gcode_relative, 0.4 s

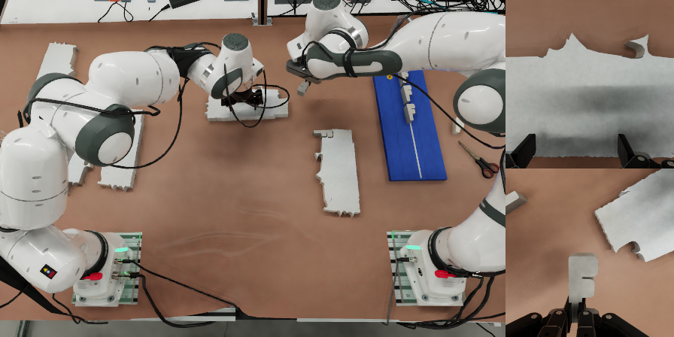R 595 -168 105, 1 -1 -100, 49 87 -1, 10. L 523 75 42, 1 0 -100, 2 -100 0, 88. Camera -64 18 1047, 33 2 -94, -1 -100 -2

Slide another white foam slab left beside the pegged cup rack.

T1 G91 G1 X-36.3 Y-69.9 Z0.5 A-0.3 B-0.1 C-28.1 S0.5
T2 G91 G1 X14.1 Y-0.3 Z-21.2 A-0.2 B-0.2 C0.1 S88.2
